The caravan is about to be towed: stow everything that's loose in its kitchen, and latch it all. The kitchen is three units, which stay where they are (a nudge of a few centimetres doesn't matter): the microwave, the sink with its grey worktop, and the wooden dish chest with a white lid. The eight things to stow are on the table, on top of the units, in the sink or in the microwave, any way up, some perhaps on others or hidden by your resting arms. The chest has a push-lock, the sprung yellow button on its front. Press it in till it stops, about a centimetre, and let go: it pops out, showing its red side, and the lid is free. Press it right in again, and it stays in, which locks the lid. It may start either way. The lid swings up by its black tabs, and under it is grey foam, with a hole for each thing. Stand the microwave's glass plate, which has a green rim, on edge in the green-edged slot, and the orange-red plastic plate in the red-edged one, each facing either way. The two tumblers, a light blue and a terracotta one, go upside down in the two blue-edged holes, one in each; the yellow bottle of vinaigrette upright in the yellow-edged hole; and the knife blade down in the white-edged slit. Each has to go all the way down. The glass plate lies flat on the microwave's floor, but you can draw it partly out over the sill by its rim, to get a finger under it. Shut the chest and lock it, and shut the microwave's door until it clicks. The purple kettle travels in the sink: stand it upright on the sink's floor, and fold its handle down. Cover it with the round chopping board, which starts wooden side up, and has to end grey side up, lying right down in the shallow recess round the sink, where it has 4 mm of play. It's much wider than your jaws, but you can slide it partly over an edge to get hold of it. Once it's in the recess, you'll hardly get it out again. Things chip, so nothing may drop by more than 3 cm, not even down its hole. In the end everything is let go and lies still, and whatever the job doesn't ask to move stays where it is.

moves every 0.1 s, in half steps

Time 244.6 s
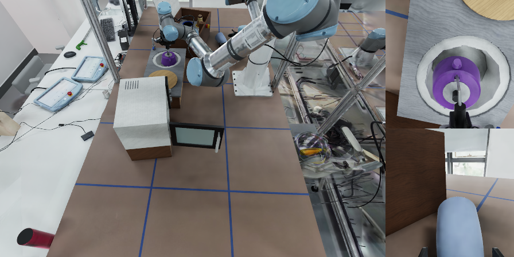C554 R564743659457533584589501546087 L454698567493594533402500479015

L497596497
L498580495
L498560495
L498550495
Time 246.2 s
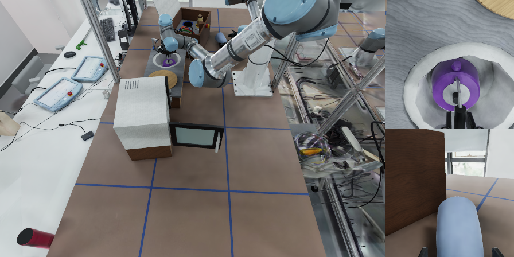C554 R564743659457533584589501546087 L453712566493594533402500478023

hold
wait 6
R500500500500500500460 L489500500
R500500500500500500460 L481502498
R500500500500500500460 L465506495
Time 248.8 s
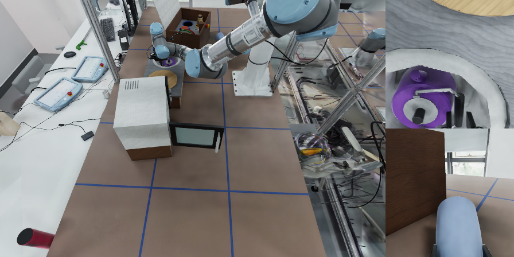C554 R564743659457533584589501546061 L439722563493594533402500478023

hold
hold
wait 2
R500476500 L502468501
R499452502 L502436501
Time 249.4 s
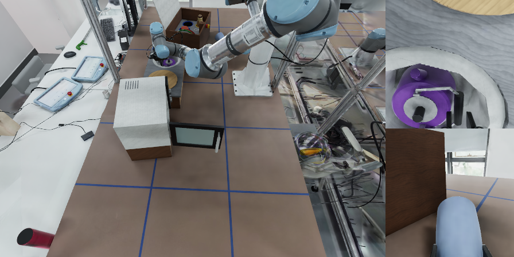C554 R564742659457533584589501546061 L439721564493594533402500478023

R497418501499506508490 L504408480499486502500
R497394503495514515490 L509396456499472502500
R491386500489536541490 L512414409501436503513
R487384501483554563490 L514436369502408505513
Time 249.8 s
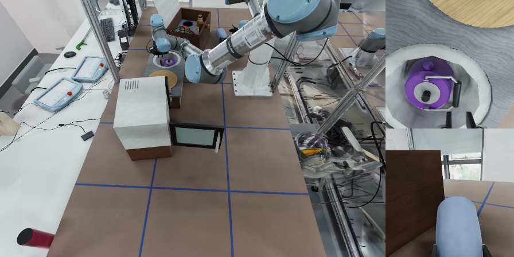C554 R564731659460532586591508540061 L440709560488594532405499467023

R480384500479574583490 L490462329500384500517
R477384498475584596490 L466480304497368497517
R465380504474592604490 L433494295494368489507
R455376508472596608490 L403502293491370481500
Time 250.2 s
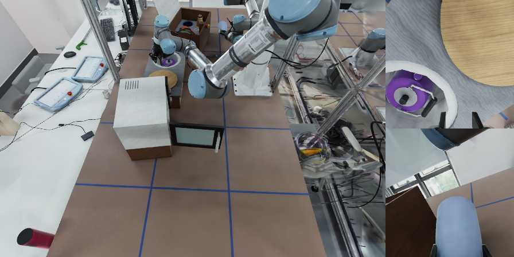C554 R561718659478529593589545507061 L437706539476594522433500425040

R438368516471598610490 L387508301491378476500
R424364523471600610490 L378510311490386474500
R407356533470600607490 L390512338491404476500
R393352540470600607490 L405508368492420479500
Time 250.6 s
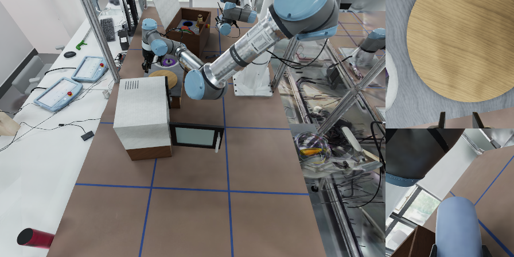C554 R552702661503537593555577468061 L423707516478597507475501403040

R379346545468600606490 L434504412495444487500
R371342550468600606490 L460504443497464492500
R362344555468600606490 L477502468498480495500
R359348558468600606490 L489502484499490497500
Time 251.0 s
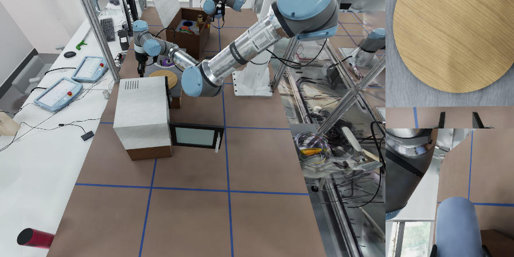C554 R537683667520554582499584446061 L417707508482598501493500400040

R352370564470600607490 L495502491
R348390566471600610490 L497502497
R342430575475600611490
R337464583477602612490
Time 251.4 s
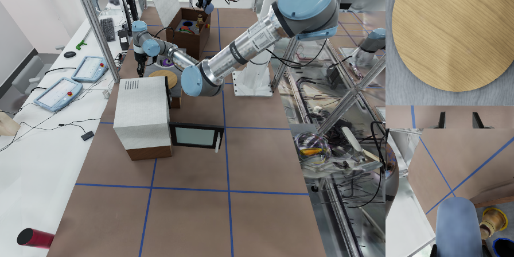C554 R519670675522573565441563449061 L416707507483598501495500400040

R334518593482602610490
R333560601485602609490
R351588596490590596490
R368602591491580586490
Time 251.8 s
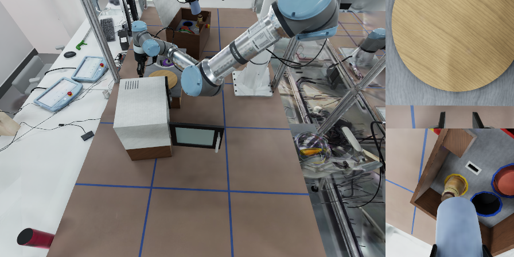C554 R499675685510584553405525479061 L416707507483598501495500400040

R401612570494562563490
R430618554495546546490
R459616534498528530490
R478614521499516517490
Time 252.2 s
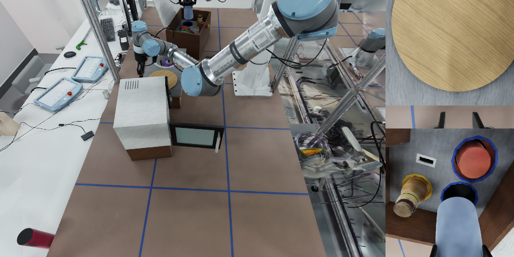C554 R489689692502587550400503500061 L416707507483598501495500400040

R491586511500508509490
R497558507
R498532504
R501516503
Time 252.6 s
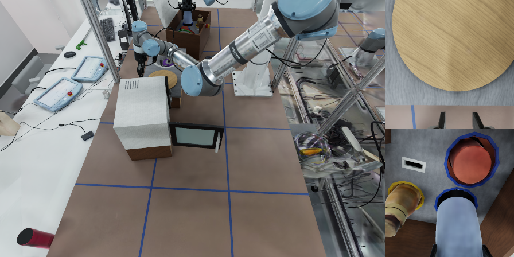C554 R488697693501587550400500502061 L416707507482598501495500400040

R499508502
R501504503
hold
hold
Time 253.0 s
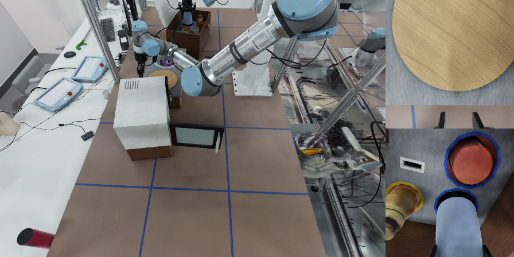C554 R488698693501587550400500502061 L416707508482598501495500400040

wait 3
R501500498
R502502496498500499490
R502506496
R502512496
R501516498
R501518498
R500520500
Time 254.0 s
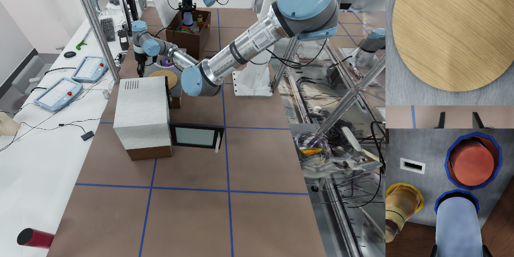C554 R488699693501587550400500502061 L416707508482598501495500400040

R500522500
R500522500
R500522500
R501518498
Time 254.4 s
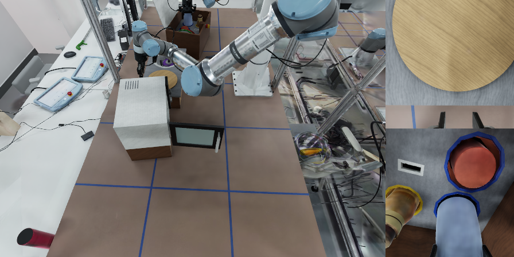C554 R488702693501587549400500502061 L416707508482598501495500400040

R500512500
R500508500
R500506500
R500504500
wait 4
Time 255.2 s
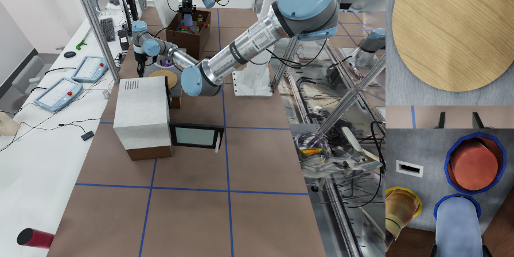C554 R488703693501587549400500502061 L416707507483598501495500400040

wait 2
R500508500 L506522501
R500514500 L510542502500502500500
R498530499 L512550503
R498542499 L510552502
R498558499 L511544500
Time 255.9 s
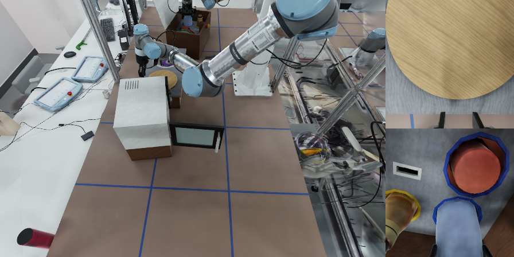C554 R488706693501587549400500502061 L417712508483598501494500400040

R498570499 L511536500
R498564499 L520524500
R498556499 L527516499
R500546500 L540508498
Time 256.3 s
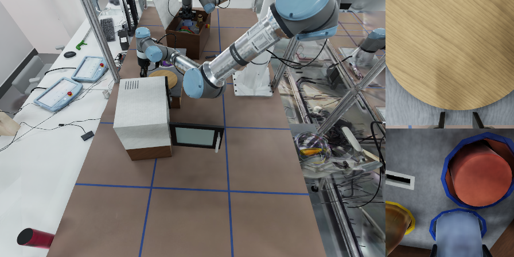C554 R488714693501587549400500502061 L419716508483598501494500400040

R500538500 L554502497
R500526500 L564502498
R500518500 L571500497
R500510500500500500515 L576500496
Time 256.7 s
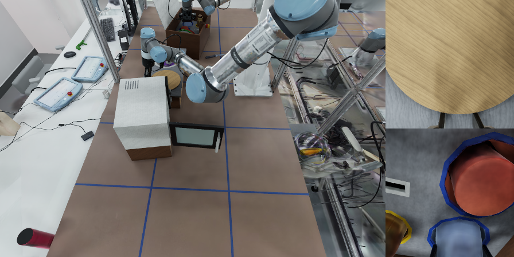C554 R488717693501587549400500502061 L426716507483598501494500400040

R499504502500500500515 L579500495
R499502502500500500515 L579500495
R500500500500500500515 L580500496
R500500500500500500514 L579498495
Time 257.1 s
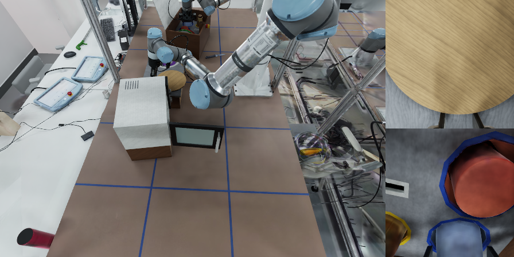C554 R488718693501587549400500502076 L436716507483598501494500400040

L578498497
L558498497
L540498498
L522500499
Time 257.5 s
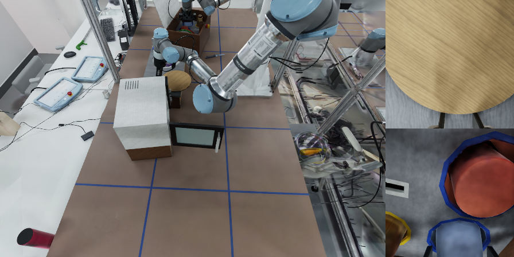C554 R488718693501587549400500502076 L443716506483598501494500400040

L511500500
L506500501
hold
hold
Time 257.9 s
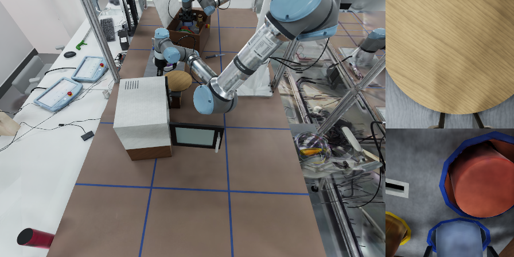C554 R488718693501587549400500502076 L444716506483598501494500400040

hold
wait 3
R499466493 L491476500
R499434487 L482452501
R499394482 L494436515487524510505
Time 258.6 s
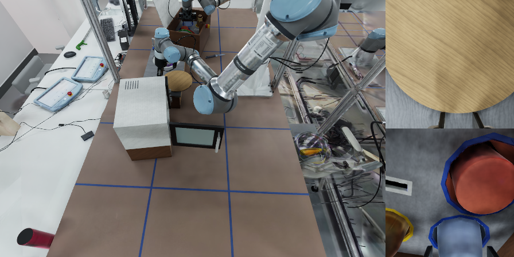C554 R488715693502587550400501502076 L444715506483599501494500400040

R497362477 L505424528474546519505
R534364452495476498495 L526434544460574531511
R573372425492452494495 L545448557448592538511
R611398396486428492488 L557458564440606541513
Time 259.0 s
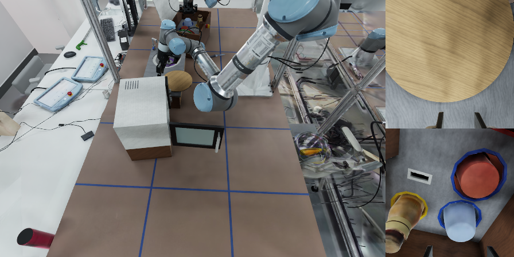C554 R491699687498588548400501494074 L446707510471595493469484406047

R644422378483410488488 L563462569436612546511
R662440361482398486485 L567466571433616547513
R670450352480390485487 L568466574433616547511
R672468344481384483484 L568470569433616549513
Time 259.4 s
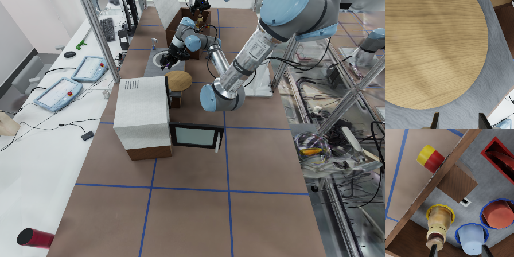C554 R510692671486591538411505455062 L454703518448585488437453438059

R670482339479380482486 L569470572433616549512
R658516331479376478487 L571470573433616549514
R647544326478374475489 L571470571433616549513
R621586330481378470494 L578472567430614550516
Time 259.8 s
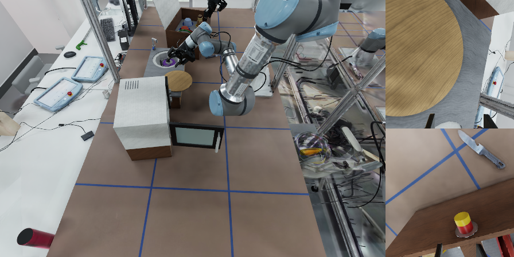C554 R529693651479595521445506417049 L462700527428570497431428489071

R599620336483382469500 L584474563427614551515
R570652347486390468500 L596478555423610551510
R549676360489396467500 L606482547417608553508
R534684369490404467500 L623486534410602556500
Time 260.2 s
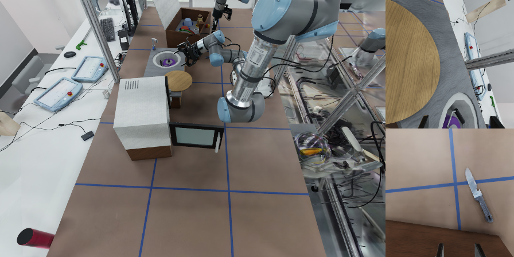C554 R538710633486599507490505401047 L473698535418555515455421542083

R524688375492410468500 L634490524405598561500
R518664394494424473500 L639496507398590562500
R513640412495438476500 L644502491392586566500
R508596438497458483500 L628508467384578569500
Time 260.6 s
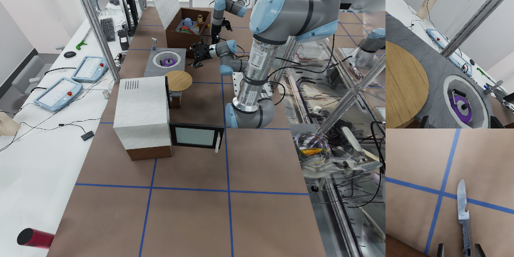C554 R541730620496600501523502403047 L488697537414543528496440580083

R504560460498474490500 L615512448379574571500
R503532477498486495500 L586518424371568574500
R501516487499492497500 L564524404364562575500
R501508494 L538528384357556577500
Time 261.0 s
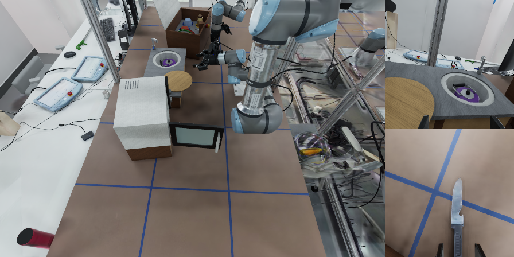C554 R541735617500600500531500405047 L499699531412533534530484594083

R500504496 L517530368351552581500
L499532353347550583500
L487532346345548584500
L480534338341546587500
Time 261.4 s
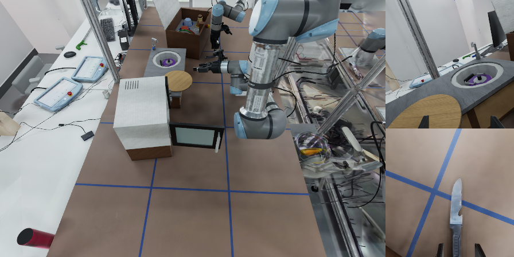C554 R541736616500600500532500405047 L501702518410526535543540581083

L476534332339546588500
L474534331339544588500
L470534329338544590500
L471530343353540581500
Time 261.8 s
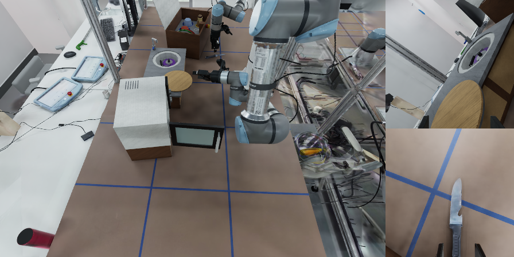C554 R541736616500600500532500405047 L499705504409520537536583543083

L473528357367536574500
L480522386395528559500
L484516417424520543500
L488510447453512527500
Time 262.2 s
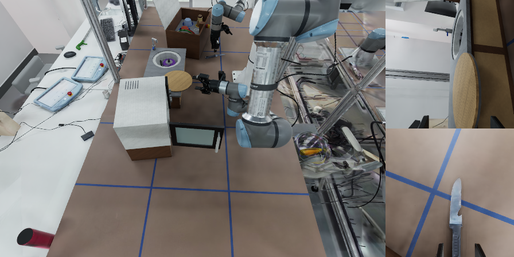C554 R541735616500600500532500405047 L497708490410515541516599500083

L493504471476506515500
L496502485488504508500
L497500492494502504500
L495500496
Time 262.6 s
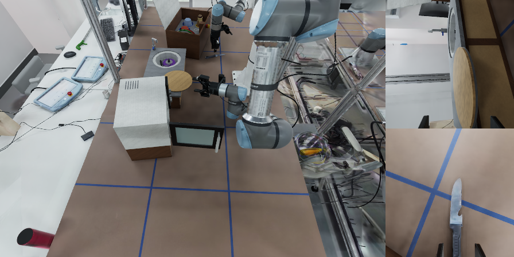C554 R541735616500600500532500405047 L496708488410514542511599492083

L497500497
hold
hold
hold
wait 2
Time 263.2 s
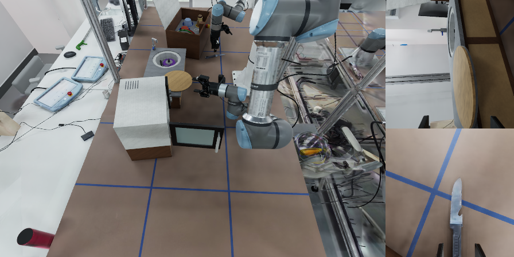C554 R541735616500600500532500405047 L496708487410513542511599491083

R502522501500502500500 L480504511
R503544503 L459508519
R503562503500504500500 L445510526
R504572500 L436512531
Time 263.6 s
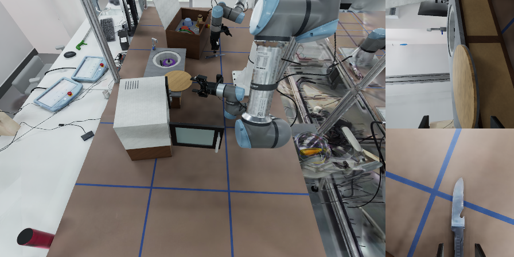C554 R541739617500600500531501405047 L492709489410514542511599491083

R503572499 L436510531
R503572497 L436510531
R503554497 L453506523
R502536496 L469504517
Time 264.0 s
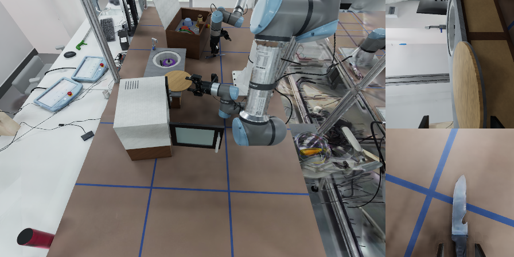C554 R541747617500600501530501405047 L485710492410514542511599491083

R502520496 L483502510
R502510496 L490500507
R502506496 L496500505
R502504496
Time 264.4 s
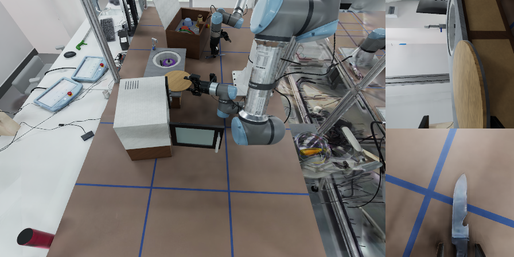C554 R541749617500600500530501405047 L483710493410514542511599491083

R502502496
hold
hold
hold
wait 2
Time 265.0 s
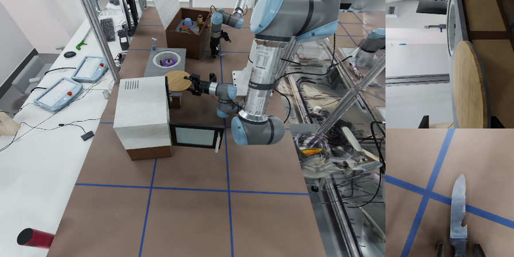C554 R541750617500600500530500405047 L483710493410514542511599491083

R500498500500500500460 L503500499502500501460
R500498500500500500460 L503500499502500501460
R500498500500500500460 L503500499502500501460
hold
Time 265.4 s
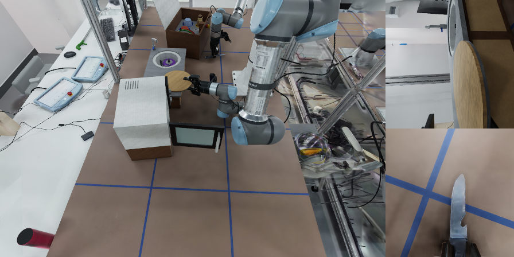C554 R541749617500600500530500405029 L483710493410513542510599492063

R499500502500500500464 L500500500500500500460
R499500502500500500478 L499500502500500500460
R499500502500500500478 L499500502500500500460
R499500502500500500478 L499500502500500500460
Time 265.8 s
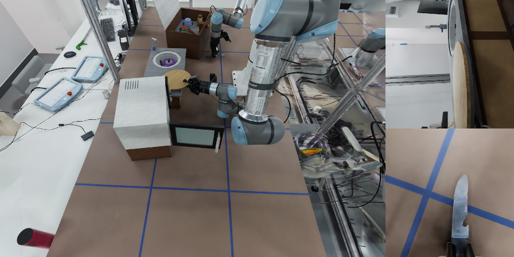C554 R541749617500600500530500405022 L483710493410513542510599492026

L497500501500500500466
L498500499500500500481
L498500499500500500490
L498500499500500500490
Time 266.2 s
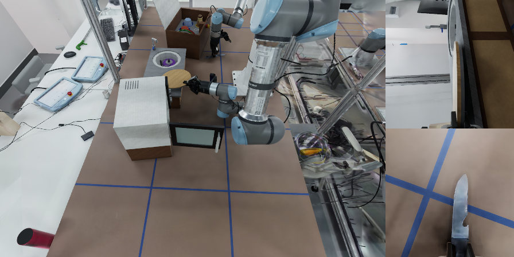C554 R541749617500600500530500405022 L483710493410513542510599492010

L498500499500500500490
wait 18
R502478501500498500490 L502478501
R501456503500496500490 L500454500
R508452517500474500490 L505424504495500502490
R512456532500454500490 L506402507491502505490
R520468553500422500490 L521380531471508516490
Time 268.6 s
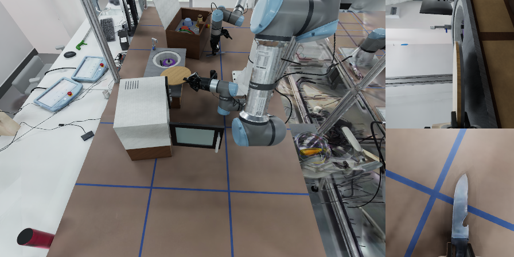C554 R542745619500600500539500408022 L484703494410513542509599490010

R528478569500396500490 L536364553451516527490
R534484583498376499490 L553352578428524538490
R538488591498362499490 L568344598409530547490
R542490597498354499490 L574354609395532559490
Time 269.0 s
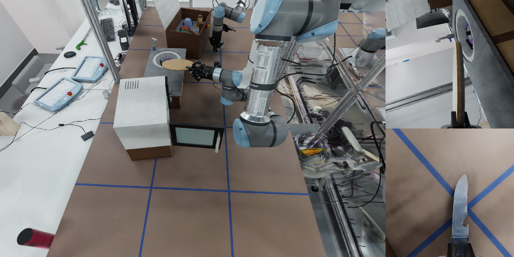C554 R546743628500600500577500436022 L489686502412512546494593465010

R543492600500350500490 L575364616388534566490
R541492599500350500490 L572390619384534575490
R542492597500350500490 L566412619384536580490
R538494587500364500490 L560442616384536584490
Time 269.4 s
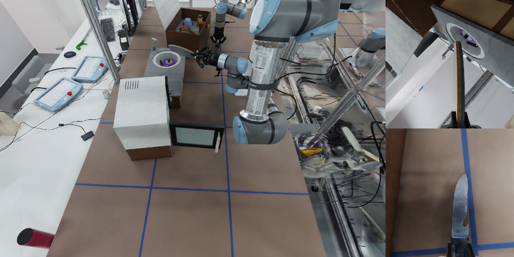C554 R551742640500600500600500494022 L498672516416510554463561430010

R533494578500380500490 L555466614384536589490
R527510562500404500490 L552488610386536590490
R520524548498426499490 L548508609387536592490
R514532532500452500490 L543528606389536593490
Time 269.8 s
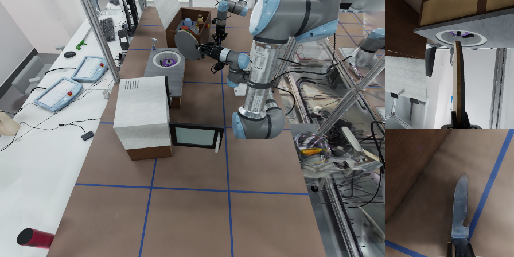C554 R554743648500600500593500536022 L504669529422508562438505421010

R509536519500470500490 L537542604388536595490
R506534511500484500490 L522562599390536596490
R502534505500492500490 L507576593390536596490
R500524500 L476596579391534598490
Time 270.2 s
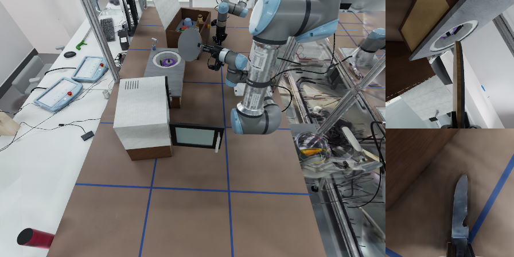C554 R555747650500600500589500545022 L507676541429509569438446443010

R501516498 L449612565393534599490
R501508498498500499518 L412626546399532600490
R501504498498500499518 L383634532404532598490
R499502497500500500518 L381620517419528584490
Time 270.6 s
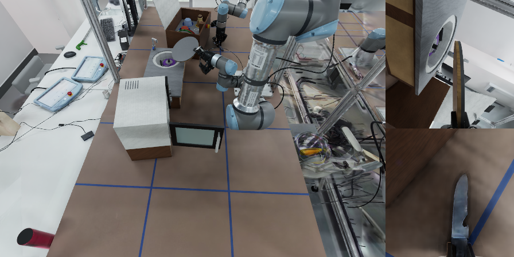C554 R555749651500600500589500545023 L498690548434512575463409482010

R500500496500500500518 L387604509431524572490
R499500497500500500516 L418572503451516551490
L445544502470510533490
L469524502484506517490
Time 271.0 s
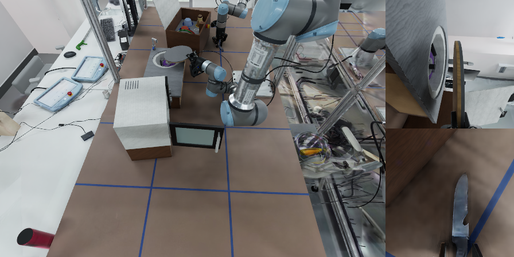C554 R555749650500600500589500545040 L488701549437514577486401506010

L484510502492504508490
L491504500
L496500500
hold
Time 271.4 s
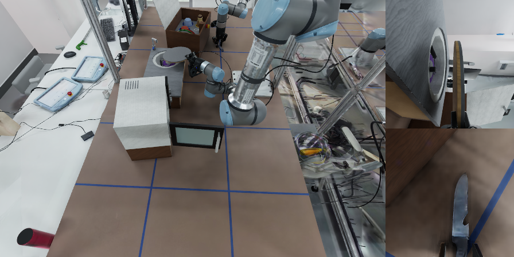C554 R555749650500600500589499545040 L486702549438514577489401509010

hold
hold
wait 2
R500468500 L500520500
R501434498501500503500 L500542500
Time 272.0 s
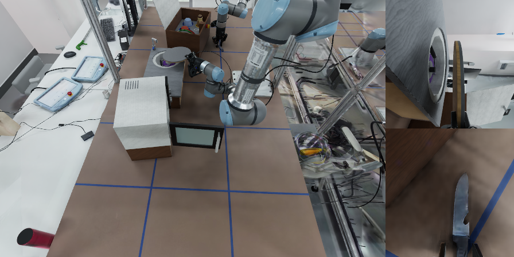C554 R555748650500600500589500545040 L486702549438514577489401509010

R506424492519500511500 L500550500
R509424484537500521500 L502552501
R516444474561500531500 L504546502
R519460467577500538500 L504540502
